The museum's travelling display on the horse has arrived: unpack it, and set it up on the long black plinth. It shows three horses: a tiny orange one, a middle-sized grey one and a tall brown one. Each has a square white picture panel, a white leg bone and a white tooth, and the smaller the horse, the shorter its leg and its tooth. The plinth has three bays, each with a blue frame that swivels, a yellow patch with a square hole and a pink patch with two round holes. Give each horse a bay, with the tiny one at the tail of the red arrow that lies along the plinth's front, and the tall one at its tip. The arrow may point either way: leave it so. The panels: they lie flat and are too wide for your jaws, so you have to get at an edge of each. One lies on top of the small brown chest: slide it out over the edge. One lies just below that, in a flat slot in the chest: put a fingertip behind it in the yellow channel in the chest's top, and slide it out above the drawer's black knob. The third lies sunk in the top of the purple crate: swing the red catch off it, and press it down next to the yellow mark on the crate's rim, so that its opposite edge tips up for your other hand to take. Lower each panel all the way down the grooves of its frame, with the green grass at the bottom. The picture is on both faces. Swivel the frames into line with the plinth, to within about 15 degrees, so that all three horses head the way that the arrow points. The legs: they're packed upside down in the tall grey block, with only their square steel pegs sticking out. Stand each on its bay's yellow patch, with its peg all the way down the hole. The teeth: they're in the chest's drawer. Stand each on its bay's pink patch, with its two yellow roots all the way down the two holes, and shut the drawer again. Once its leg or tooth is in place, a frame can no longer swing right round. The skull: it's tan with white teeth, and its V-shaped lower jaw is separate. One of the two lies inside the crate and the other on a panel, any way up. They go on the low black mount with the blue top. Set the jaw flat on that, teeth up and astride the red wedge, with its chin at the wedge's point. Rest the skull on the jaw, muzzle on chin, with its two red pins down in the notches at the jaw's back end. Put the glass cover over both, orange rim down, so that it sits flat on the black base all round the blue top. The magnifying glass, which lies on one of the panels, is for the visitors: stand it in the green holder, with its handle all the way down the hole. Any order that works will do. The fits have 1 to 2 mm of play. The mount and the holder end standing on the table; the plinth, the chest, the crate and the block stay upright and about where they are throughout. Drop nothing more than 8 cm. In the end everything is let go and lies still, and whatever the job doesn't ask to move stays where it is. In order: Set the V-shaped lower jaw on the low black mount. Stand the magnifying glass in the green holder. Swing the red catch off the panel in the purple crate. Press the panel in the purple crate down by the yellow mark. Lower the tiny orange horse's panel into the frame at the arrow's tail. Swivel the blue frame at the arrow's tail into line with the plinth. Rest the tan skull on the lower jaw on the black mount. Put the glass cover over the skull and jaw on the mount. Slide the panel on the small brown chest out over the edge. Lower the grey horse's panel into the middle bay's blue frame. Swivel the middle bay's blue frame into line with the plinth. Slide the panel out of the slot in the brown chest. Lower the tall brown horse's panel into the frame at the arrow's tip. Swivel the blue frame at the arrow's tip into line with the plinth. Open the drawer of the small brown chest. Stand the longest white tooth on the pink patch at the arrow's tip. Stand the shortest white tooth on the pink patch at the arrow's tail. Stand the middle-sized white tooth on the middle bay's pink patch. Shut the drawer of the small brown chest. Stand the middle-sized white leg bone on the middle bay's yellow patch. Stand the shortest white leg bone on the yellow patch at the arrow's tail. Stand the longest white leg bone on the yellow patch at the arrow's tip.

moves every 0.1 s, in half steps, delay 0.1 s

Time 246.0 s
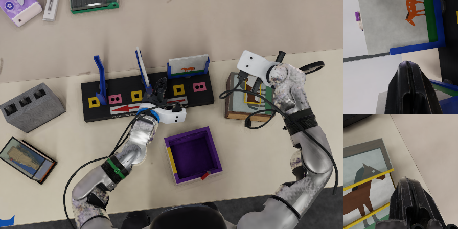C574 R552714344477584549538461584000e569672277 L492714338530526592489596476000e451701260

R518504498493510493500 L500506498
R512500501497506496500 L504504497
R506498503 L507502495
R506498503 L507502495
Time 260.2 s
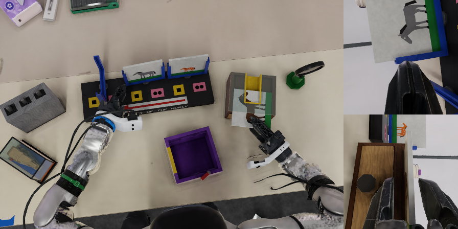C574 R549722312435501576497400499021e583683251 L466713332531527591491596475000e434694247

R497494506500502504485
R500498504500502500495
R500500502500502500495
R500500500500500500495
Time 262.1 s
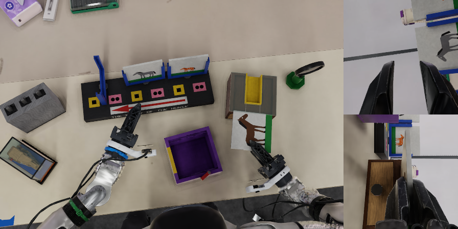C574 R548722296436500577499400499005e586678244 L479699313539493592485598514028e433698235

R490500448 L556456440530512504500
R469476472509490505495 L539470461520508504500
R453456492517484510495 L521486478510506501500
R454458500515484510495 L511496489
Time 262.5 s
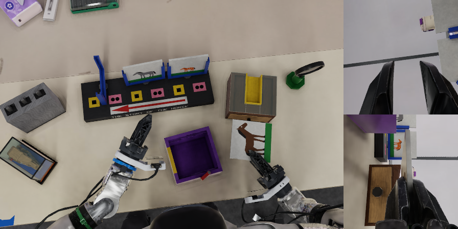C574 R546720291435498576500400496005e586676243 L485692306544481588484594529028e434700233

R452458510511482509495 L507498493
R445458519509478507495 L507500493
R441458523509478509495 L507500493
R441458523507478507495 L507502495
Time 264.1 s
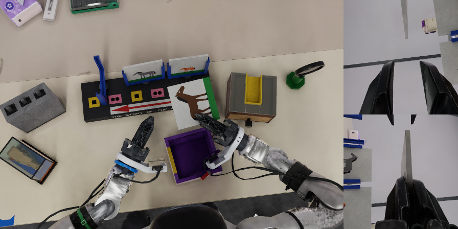C574 R510695307413477544513404474005e580686257 L486692305545480587485594530028e434700232

R470496500508496499495
R474496501508498499495
R476494499508498501495
R478492499508496501495
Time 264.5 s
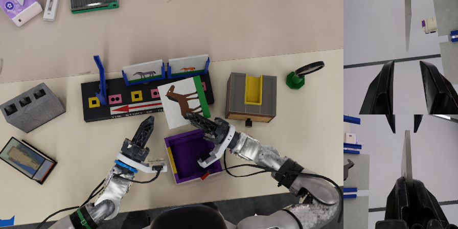C574 R505695307412475541513405471005e578689259 L486692305545480587485594530028e434700232

R478492499506496501495
R480494500506496501495
R482494498506496501495
R488494499
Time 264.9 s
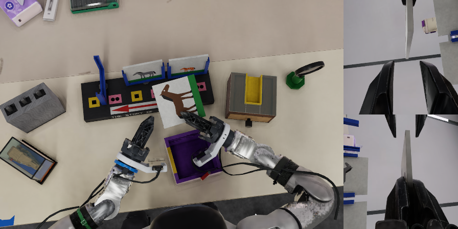C574 R502695308412474540514406470005e576691260 L486692305545480587485594530028e434700232

R492492497
R494492497
R494490497
R494490497
R494490497
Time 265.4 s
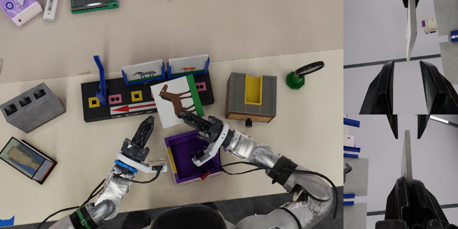C574 R501695308412475539513406469005e575691261 L486692305545480587485594530028e434700232

R495494495
R497494496
R496496498
hold
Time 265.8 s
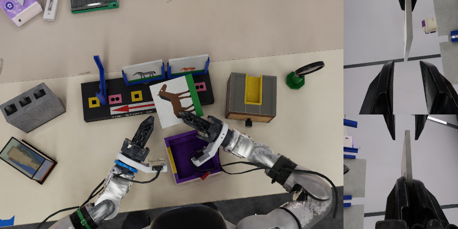C574 R501694307412474538514406468005e575691261 L486692305545480587485594530028e434700232

hold
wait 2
L508496513
L515492524500498500500
L516494530
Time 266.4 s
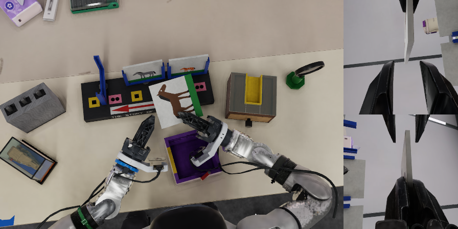C574 R500694307411473538514406468005e575691261 L487691306545479587486594531028e435701233

L508502519
L506504517
L506502517
L508498519
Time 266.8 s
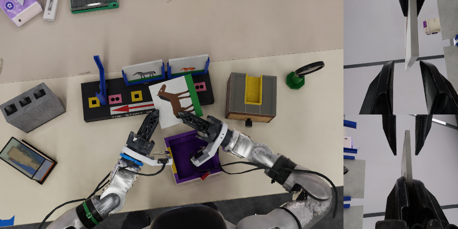C574 R500694307411473538514406468005e575691261 L490690309544479587485594530028e437702237

L506500519
L506500519
L506500519
L504502515
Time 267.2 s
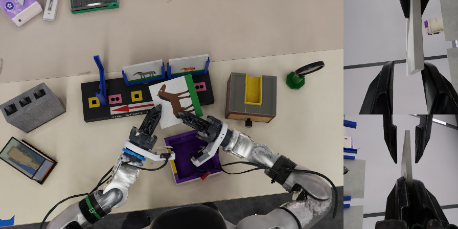C574 R500694307411473538514406468005e575691261 L491689312544478587485594531028e438703240

L503502510
L501504506
L500502504498500500472
L500502504498500500472
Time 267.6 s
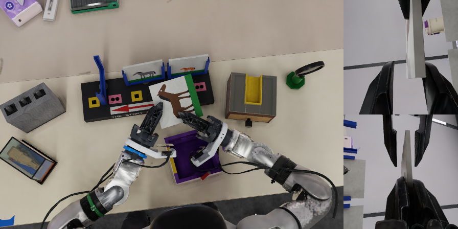C574 R500694307411473538514406468005e575691261 L491689313544479587484594531022e439703241

L500502504500500500485
hold
hold
hold
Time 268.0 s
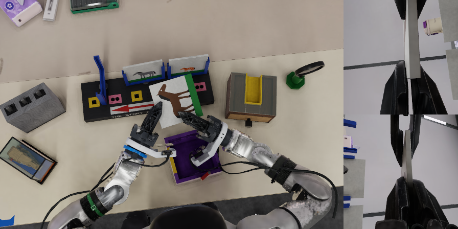C574 R501694307412473538514406468005e575691261 L491690313544479587484594530005e439703241

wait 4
R500500500500500500516
R500500498500500500516
R500500500500500500512
hold
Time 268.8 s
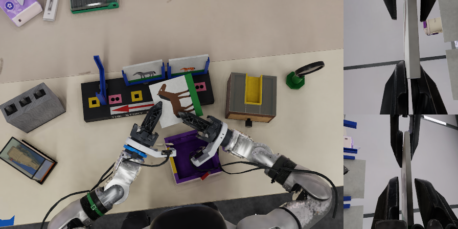C574 R500694307411473538514406468019e575691261 L491690313544479587484594530005e439703241

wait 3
R503510472
R505520444
R503514444
R479500491506496503500 L490496513497500512496
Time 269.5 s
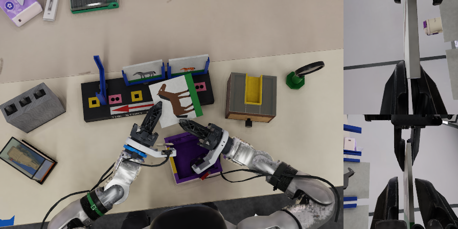C574 R501697302412474539514406469019e576692259 L491690313544479587484594530005e439703242

R458496533510494503500 L478496530491502523496
R456504545506494501500 L474498533489502527496
R478514528 L469500538486500531496
R495512509 L460500543483498536496
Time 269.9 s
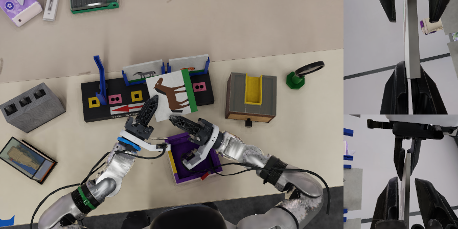C574 R495695306411470535517408464019e572695262 L488689317548488587472592528005e435697245

R498506500 L452496546483498540496
L450496544481496540496
L449494540479496540496
L447492538479494542496
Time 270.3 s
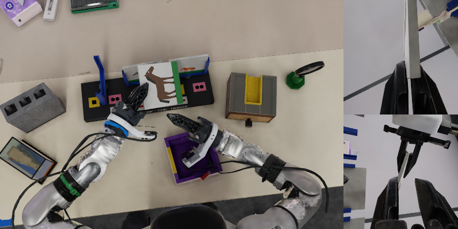C574 R495696307411471535516408465019e571695263 L482687324548507587450584521005e430686249

L443492533479492542496
L442490531479492540496
L440490527479492540496
L437490524479490540496
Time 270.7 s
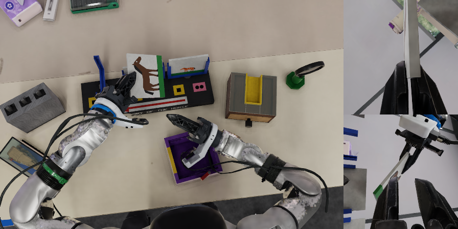C574 R495696306411471535516408465019e571695263 L474685330542528586430570512005e429675252

L435488520479490540496
L433488518479488542496
L432488516479488542496
L432490512479488540496
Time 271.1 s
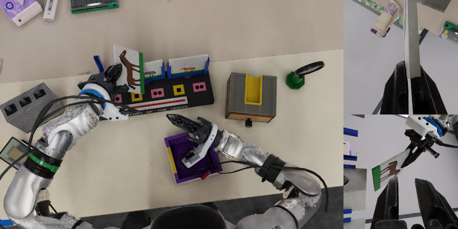C574 R495696306411471535516408465019e571695263 L466682333530546584414550503005e430667255

L434502512479486540496
L436512512479486540496
L438518514479486542496
L440518515481486540496
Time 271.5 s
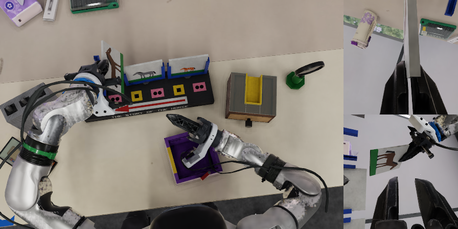C574 R495696306411471535516408465019e571695263 L458682335514561578404528495005e433661259

L454514510487488527496
L459510509489488523496
L463504509490490519496
L467502510490492519496
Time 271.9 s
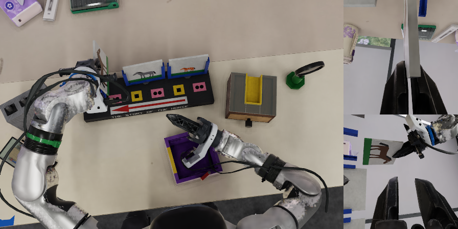C574 R495696306411471535516408465019e571695263 L453685337500568573401510490005e436659263

L465502508492490517496
L473500505495492511496
L479502503499494506496
L485504504502494502496
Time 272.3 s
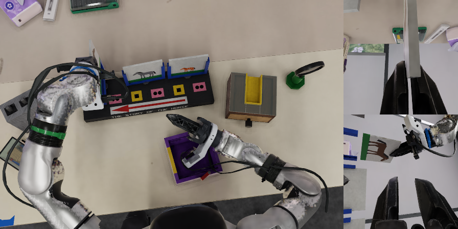C574 R495696306411471535516408465019e571695263 L450687338492571569401500488005e439658266

L489506507
L489500505
L490498503
L490494503
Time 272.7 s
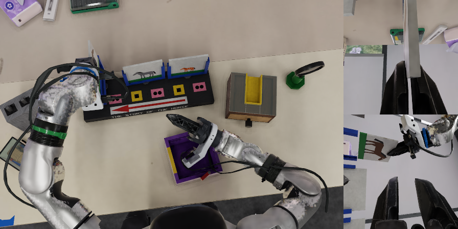C574 R495696306411471535516408465019e571695263 L449688338491571569401499487005e439658266

L490492503
L490492503
L490492503
L492492503
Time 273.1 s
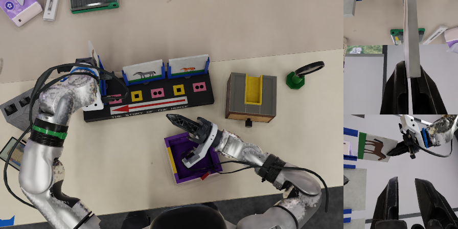C574 R495696306411471535516408465019e571695263 L449689338490571569401499487005e439658266

L494492501
L496494501
hold
hold
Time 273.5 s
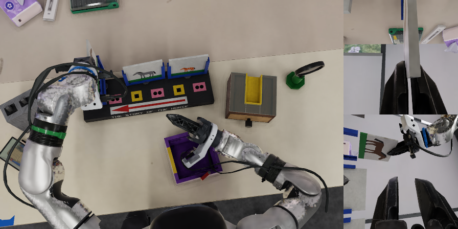C574 R495696306411471535516408465019e571695263 L448688338490571570401500486005e439658266

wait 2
L500500502
L500502504502500502496
L502506502
L504508502
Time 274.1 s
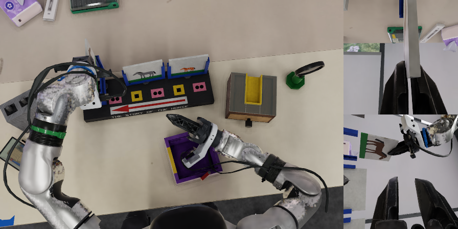C574 R495696306411471535516408465019e571695263 L447687339489570570401499485005e439658266

L504512500
L502514500
L502516498
L504516499
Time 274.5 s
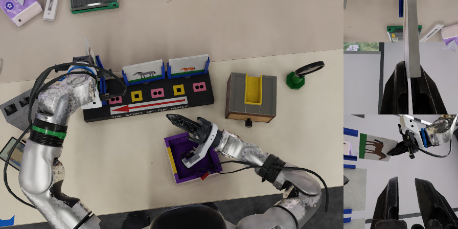C574 R495696306411471535516408465019e571695263 L447688339488570571401499485005e439659266

L502514498
L502514498
L502518498
L500520500
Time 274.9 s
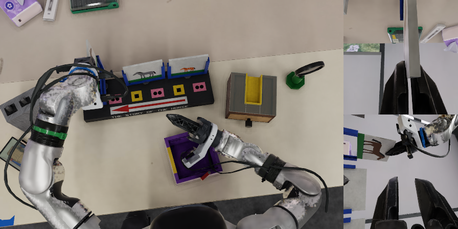C574 R495696306411471535516408465019e571695263 L448689339489570571401499485005e438659266

L500518500
L500514498
L502510498
L500510498
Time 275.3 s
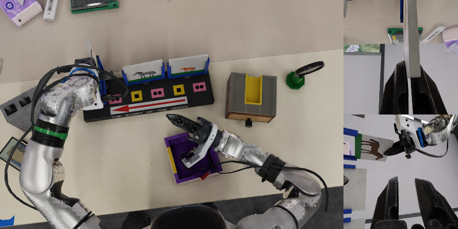C574 R495696306411471535516408465019e571695263 L447691340489570571401499485005e438660266

L500508498
L500508498
L500506498
L500506498
L502504498
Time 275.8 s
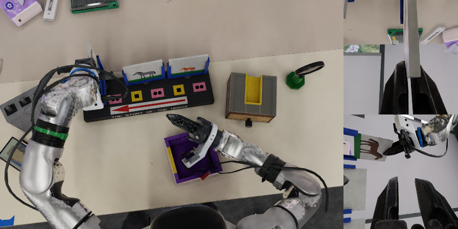C574 R495696306411471535516408465019e571695263 L447691339489570571401499485005e438660266

L500504498
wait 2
L502506498
L500508498
L500522500
L500536500
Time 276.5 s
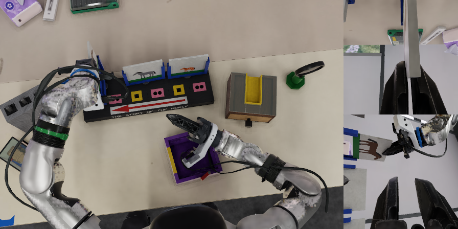C574 R495696306411471535516408465019e571695263 L448692339489570571401499485005e438661266

L500546500
L502546500
L502528500
L502524502
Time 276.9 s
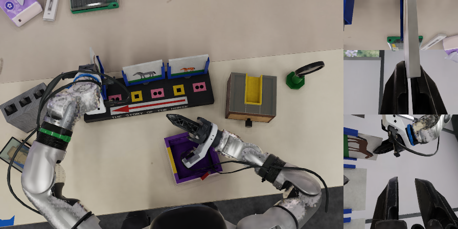C574 R495696306411471535516408465019e571695263 L447700339489570570401499485005e437665265

L500522502
L500526502
L500514502
L500512502
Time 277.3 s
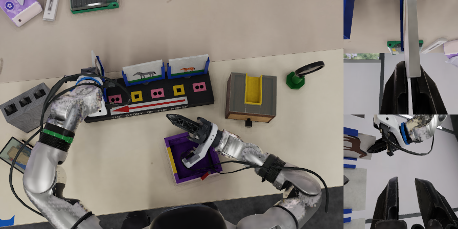C574 R495696306411471535516408465019e571695263 L447704339489570570401499485005e437667265

L500512502
L500514502
L500514502
L500516502
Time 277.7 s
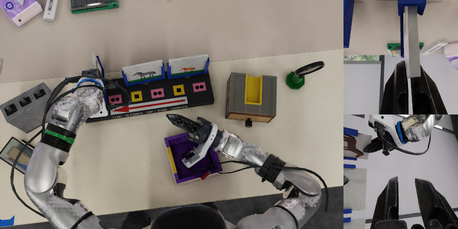C574 R495696306411471535516408465019e571695263 L447707339489570570401499485005e437668265

L500512502
L500504502
L500504500
L500504500
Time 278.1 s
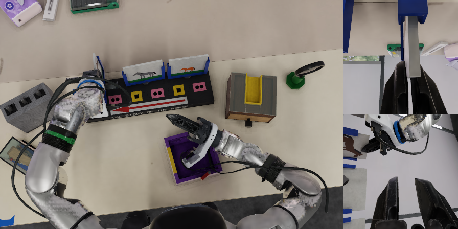C574 R495696306411471535516408465019e571695263 L447708340489570571401499485005e437669265

L500504500
L500504500
L500504500
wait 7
L500504500500500500514
L500504500500500500514
L500500500500500500511
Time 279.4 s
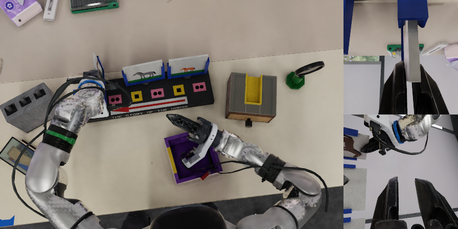C574 R495696306411471535516408465019e571695263 L448709339489570570401499485012e437669265

L500488504
L500488504
L500490504
L500492502
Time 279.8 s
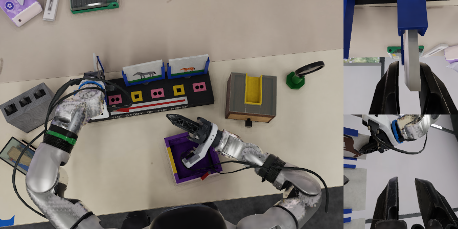C574 R495696306411471535516408465019e571695263 L448710339489571570401499485018e437669265

R516504502489506509524 L501466494
R534508504478510515524 L502440484
R534504504480510518514 L506446483
R537498507477510519500 L502466482498496484500
